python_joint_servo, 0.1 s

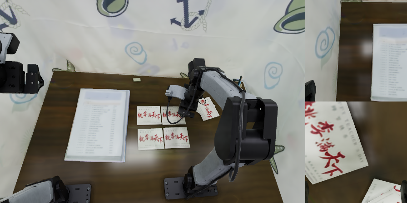R joints -3 101 67 -53 0 -74, 322 -248 55, 7 0 -100, 94 -33 6, 98. L joints 13 76 97 -84 5 12, 269 276 309, 46 1 -89, 0 -100 -2, 98. Camera -3 -5 706, 47 -14 -87, -7 -99 12
right.servo_j([-0.054, 1.760, 1.170, -0.917, -0.001, -1.292])
right.gripper.move(0.098)
left.servo_j([0.227, 1.327, 1.698, -1.471, 0.089, 0.209])
left.gripper.move(0.098)

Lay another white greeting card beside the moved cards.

right.servo_j([-0.134, 1.795, 1.243, -0.945, -0.008, -1.126])
